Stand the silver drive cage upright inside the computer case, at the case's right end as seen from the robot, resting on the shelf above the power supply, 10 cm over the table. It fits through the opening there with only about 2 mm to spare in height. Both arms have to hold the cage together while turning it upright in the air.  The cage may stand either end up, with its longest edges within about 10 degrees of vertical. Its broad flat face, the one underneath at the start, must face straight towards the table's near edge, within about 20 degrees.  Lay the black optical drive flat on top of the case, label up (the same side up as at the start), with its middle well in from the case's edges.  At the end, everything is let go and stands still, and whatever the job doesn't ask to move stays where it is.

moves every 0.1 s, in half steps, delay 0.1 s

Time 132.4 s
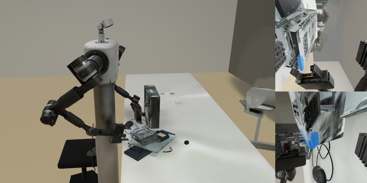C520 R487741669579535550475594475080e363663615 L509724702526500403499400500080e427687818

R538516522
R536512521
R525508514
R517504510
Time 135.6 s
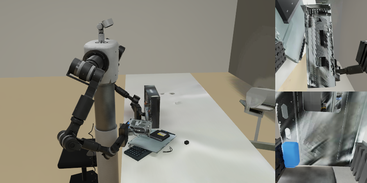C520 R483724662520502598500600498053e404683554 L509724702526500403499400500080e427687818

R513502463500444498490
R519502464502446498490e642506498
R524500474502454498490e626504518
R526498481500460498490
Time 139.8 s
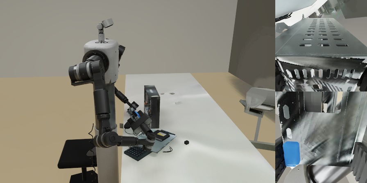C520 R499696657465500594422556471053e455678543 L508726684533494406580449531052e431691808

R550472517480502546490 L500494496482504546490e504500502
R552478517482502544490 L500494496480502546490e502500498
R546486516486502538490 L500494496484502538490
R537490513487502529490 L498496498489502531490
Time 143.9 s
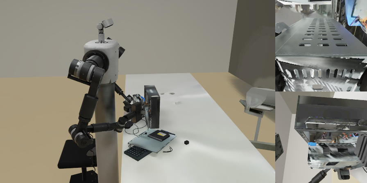C520 R514699700553504585502600493079e408690585 L500730753542488410590498543052e416676835

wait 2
L504498502
L510494503500502502490
L517488506500504502490
L523486508500506502490
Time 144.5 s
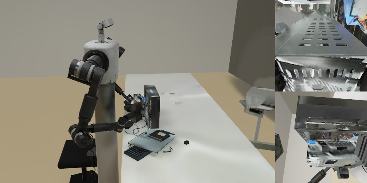C520 R514699700553504585502600493079e408690585 L502729753542488410591499542052e417676836

L525490506
L522494502
L516498500
L512500499
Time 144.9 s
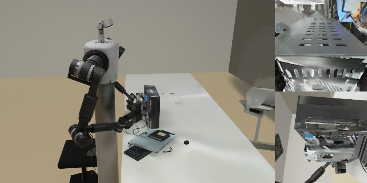C520 R514699700553504585502600493079e408690585 L507727754540488409591500541052e420675838

L506500499
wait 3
L500498500
L502496500
L508496499
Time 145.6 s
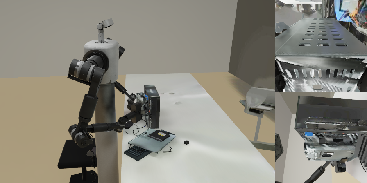C520 R514699700553504585502600493079e408690585 L508727754540488409591500541052e421676838

L512496501
L518498500
L522500500
L520498500
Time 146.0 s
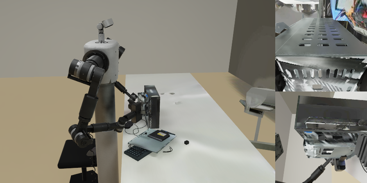C520 R514699700553504585502600493079e408690585 L511727754540488409591500541052e423676838

L516498500
L508500501
hold
hold
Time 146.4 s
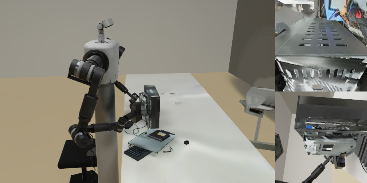C520 R514699700553504585502600493079e408690585 L514727754540488409591500541052e425677838

hold
L504500500
L508500499498500500490
L516498496
L524500496
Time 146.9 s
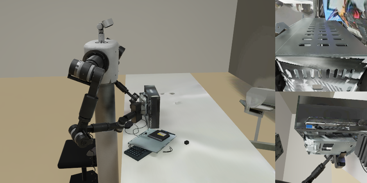C520 R514699700553504585502600493079e408690585 L515727754540488409591500540052e426677838

L526500496500502500490
L527500493
L527498493
L527498493
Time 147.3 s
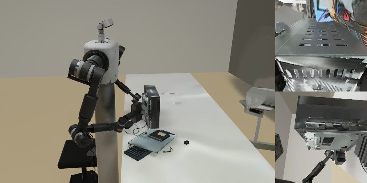C520 R514699700553504585502600493079e408690585 L520727753539488409592501540052e431678838

L522500494
L516500494
L508500497
hold
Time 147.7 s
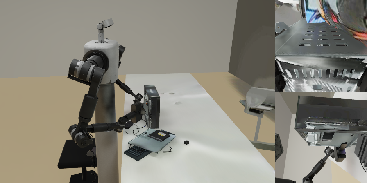C520 R514699700553504585502600493079e408690585 L524727752539488409592501539052e434679837

hold
hold
L500500500500498500514
L498502500500496500512
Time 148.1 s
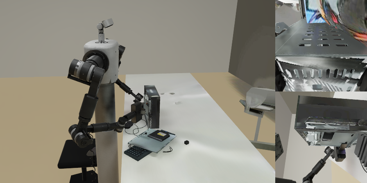C520 R514699700553504585502600493079e408690585 L524727752539488409592501539055e433679837

L498506500504486502523
L498510500510478503515
L492508505511478505500
L491504509509480507500
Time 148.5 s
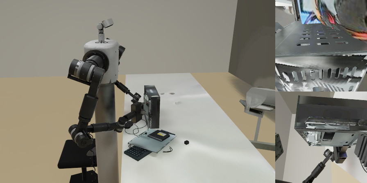C520 R514699700553504585502600493079e408690585 L525727752549492413587500549080e426679835

L489506515509472507500
L490506521509464507500
L482504520505462506500
L480502520500462502500
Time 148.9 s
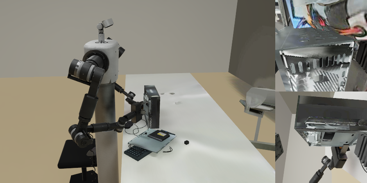C520 R514699700553504585502600493079e408690585 L524728756568500426573499568080e410676828

L480504522498458502500e409492384
L482502524498456502500e415490369
L488502521498460502500
L494504521498464502500
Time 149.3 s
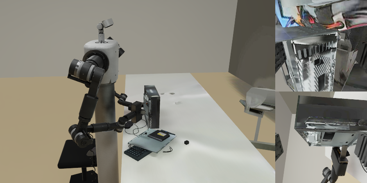C520 R514699700553504585502600493079e408690585 L521728760586500450550499586080e393675807

L505504514498480500500
L513502505498492500500
L518500504
L518500502
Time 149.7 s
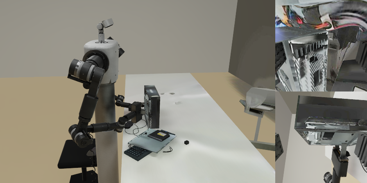C520 R514699700553504585502600493079e408690585 L523728763592499462538500592080e389675795

L520502502
L520502502
L516502502
L512502503
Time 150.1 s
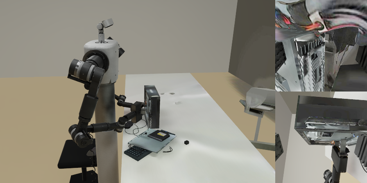C520 R514699700553504585502600493079e408690585 L527727763593499462538499593080e392676795

L504500502
hold
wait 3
R508504497500498498500 L490502505
R517506492500494498500 L483502508
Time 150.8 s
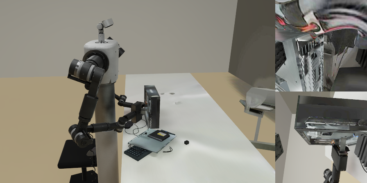C520 R514699700553504585503600493079e409690584 L528728764593499462538500593080e392676796

R540512482496488496500 L461502516
R560518472493482493500 L444502521
R585526460491474491500 L432504525
R600530450487470491500 L426504527
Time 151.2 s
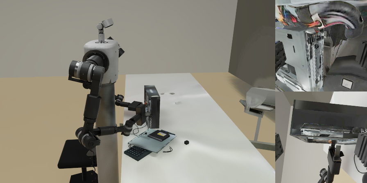C520 R522703696542505591507599491079e423692579 L519728767593499462538500593080e387673796

R609532443483470494500e652484467 L428504523
R613530443482470498500e655472481 L432504521e464468481
R615528443480472500500 L453504515e476478480
R615528441478474502500 L473504511
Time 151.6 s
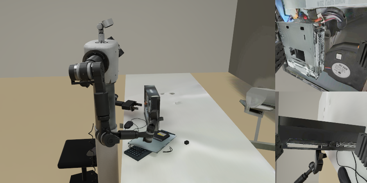C520 R542711685519516597511598482079e454688573 L505727771592499462538499592080e380666795

R611528441474478504500 L486502505
R603528444473480507500 L496502502
R586528452473482511500
R576528459473488511500
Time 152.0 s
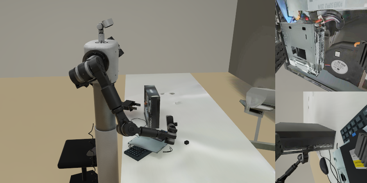C520 R562720672500535594510593465079e484674573 L503728772592499462538499592080e378665794

R550532473475490508500
R531534483477492508500
R510526495484496506500
R496516504492498503500e504500516
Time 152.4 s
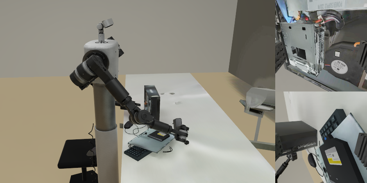C520 R571728666491551585507586449079e501661579 L503728772592499462538499592080e378665794

R494510505
R500500504
hold
hold
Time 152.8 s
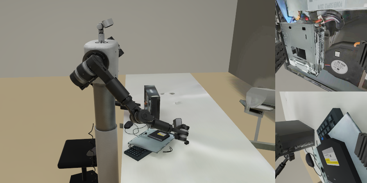C520 R571730667490553584507585447079e501661581 L503728772592499462538499592080e378665794

R492508505
R485514509
R472522519
R462528524
R456520524
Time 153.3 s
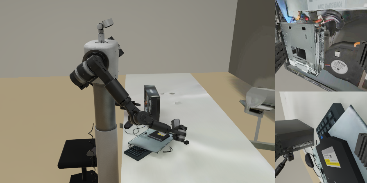C520 R566733671490553584507585447079e497665581 L503728772592499462538499592080e378665794

R454512522
R456510520
R458508520
R458506520
